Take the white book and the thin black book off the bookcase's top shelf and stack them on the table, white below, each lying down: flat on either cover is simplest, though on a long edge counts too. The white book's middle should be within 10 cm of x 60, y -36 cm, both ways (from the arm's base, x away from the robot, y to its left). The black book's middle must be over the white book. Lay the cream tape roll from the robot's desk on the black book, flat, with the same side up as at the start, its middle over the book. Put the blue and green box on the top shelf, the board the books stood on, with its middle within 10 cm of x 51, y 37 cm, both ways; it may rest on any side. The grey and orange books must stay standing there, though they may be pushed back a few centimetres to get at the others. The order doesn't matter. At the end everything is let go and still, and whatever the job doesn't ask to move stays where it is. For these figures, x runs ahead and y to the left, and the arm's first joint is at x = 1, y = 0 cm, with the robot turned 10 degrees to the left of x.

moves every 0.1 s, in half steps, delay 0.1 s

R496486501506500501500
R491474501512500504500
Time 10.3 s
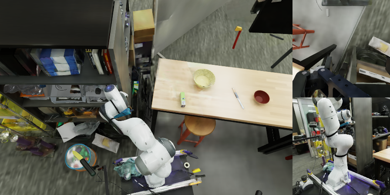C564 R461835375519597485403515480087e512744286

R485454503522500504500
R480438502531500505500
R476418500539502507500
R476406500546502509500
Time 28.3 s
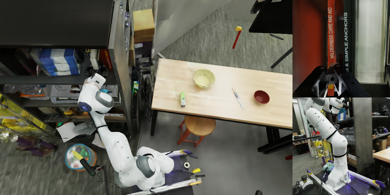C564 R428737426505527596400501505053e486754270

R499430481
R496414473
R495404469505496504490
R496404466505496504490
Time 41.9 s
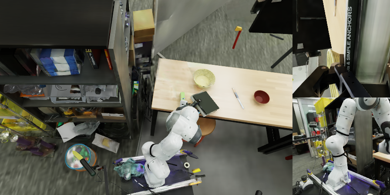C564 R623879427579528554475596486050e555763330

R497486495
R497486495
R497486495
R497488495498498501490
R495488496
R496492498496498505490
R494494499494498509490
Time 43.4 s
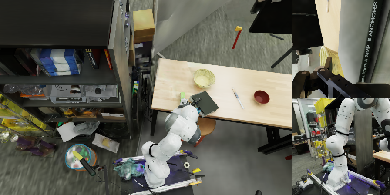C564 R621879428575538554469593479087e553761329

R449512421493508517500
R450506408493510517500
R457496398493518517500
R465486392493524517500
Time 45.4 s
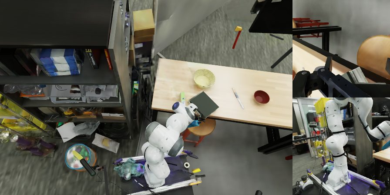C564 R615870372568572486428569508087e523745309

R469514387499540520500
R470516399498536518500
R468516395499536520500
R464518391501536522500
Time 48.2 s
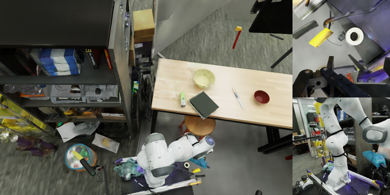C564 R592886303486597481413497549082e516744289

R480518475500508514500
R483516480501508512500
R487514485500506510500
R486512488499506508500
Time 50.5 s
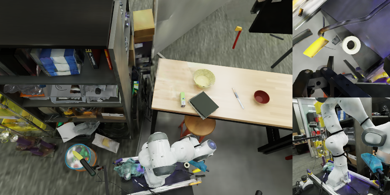C564 R589888299479596482415491552082e519744290

hold
hold
R497518495499504498500
R495536489497506500500
R491558484498510497500
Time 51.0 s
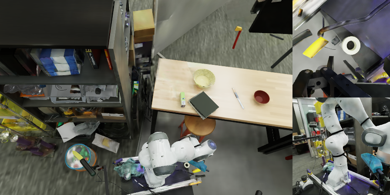C564 R589889299479596482415491552082e520744291

R490574483497514495500
R486578483497514495500
R486574483498512497500
R489564488499508496500
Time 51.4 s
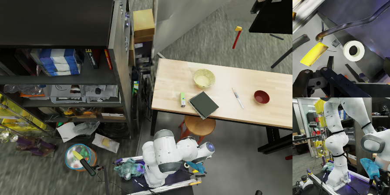C564 R588897297478596482418492556082e527744294

R491556491499506496500
R491550494499506496500
R492546496501506494500
R492538499501506494500
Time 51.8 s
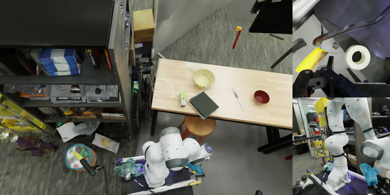C564 R587905295477596481418492557082e536746298

R492532499502504496500
R493522500
R496514501
R497508502
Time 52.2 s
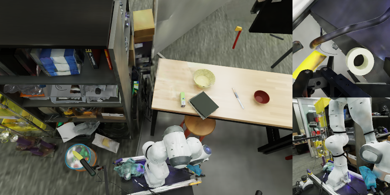C564 R586909295477596481419492558082e541747301

R500504503
R500502503501502494460
R500502503501502494460
R500502503501502494460
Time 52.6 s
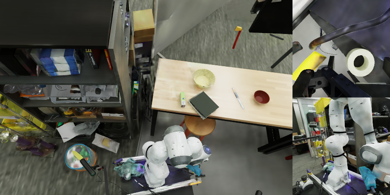C564 R586909295477595481419492558075e541748301

R500502503501502494460
R500502503501502494460
R497502502502502496460
R494502502500500497460
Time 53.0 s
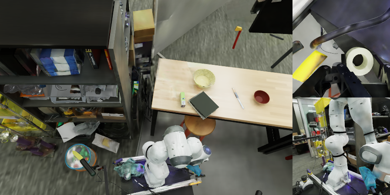C564 R586909295478596482419493559045e541748301

R494502502500500497460
R494502502500500497460
R494502502
R494502502
R494502502
R494502502
R498486504
R500472507
R506444513
R512416516
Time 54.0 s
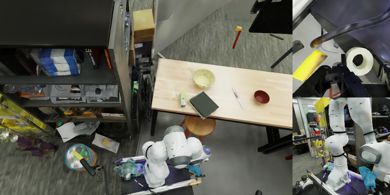C564 R587909295479596482420493559045e540747300

R517390520
R523372523
R516398516
R507430510
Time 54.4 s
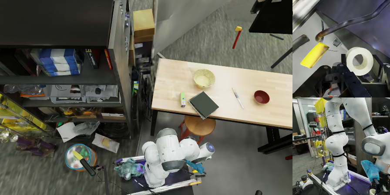C564 R589899297478596483420492559045e530745296

R497462502
R493482497
R492490496
R492490496
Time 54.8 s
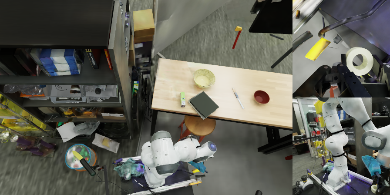C564 R591892299480597484420493559045e523744292

R492490496
R493490497
R493490497
R493490497
R493490497
R493490497
R496490498
R497492500
R500492500
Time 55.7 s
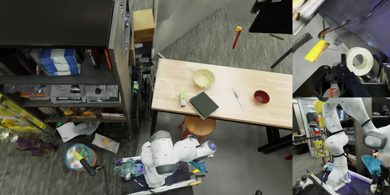C564 R590891299479596482420493559045e522744292

R500496500
hold
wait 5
R505486521500498500490
R511474544500494500490
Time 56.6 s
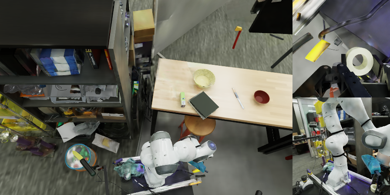C564 R590891299479596482419494559045e522744291

R519462565500492500490
R526454582500492500490
R525456580501494502490
R525456583502494503490
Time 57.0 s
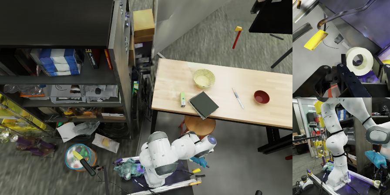C564 R592885307481596480417495555045e520744291

R526458585502494503490
R526456589504494502490
R522468573504496502490
R522468573503496505490
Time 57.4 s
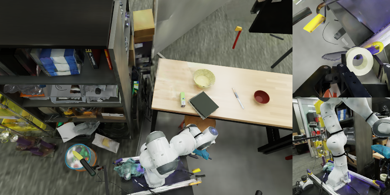C564 R595879318483596479414496551045e519744292

R523468577503496505490
R527464586503494505490
R523474574501496504490
R527480579501494504490
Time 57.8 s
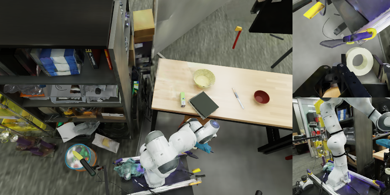C564 R597873326484596479412496548045e519744293

R530486584502494506490
R534486593502494506490
R530494577500496507490
R533498582500494507490
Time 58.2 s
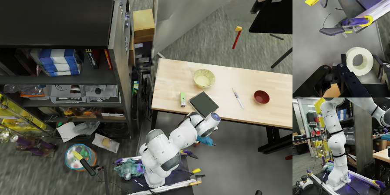C564 R601867338486597479410496544045e522744296

R535502588500494507490
R540502599500494507490
R533506582500494507490
R536510585500494507490
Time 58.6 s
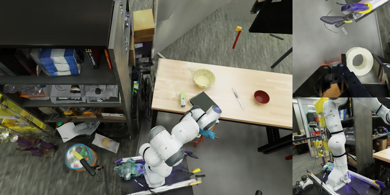C564 R604864348487597478409497540045e526745302

R539514590501494509490
R544512601501494509490
R538516585501494509490
R539518590501494509490
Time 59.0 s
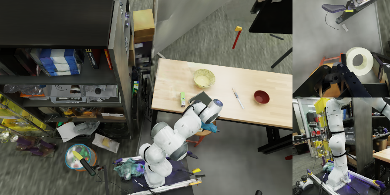C564 R609862359487596477407497537045e531746308

R541520593501492509490
R543518602501490509490
R537518587503492508490
R537520591501492509490
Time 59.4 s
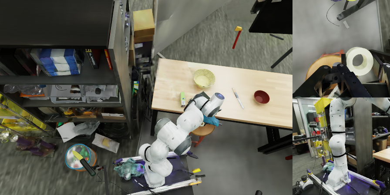C564 R614861369488596476406497534045e536749315

R540520594501490509490
R544520604501490509490
R537524587504490509490
R539526590503490510490
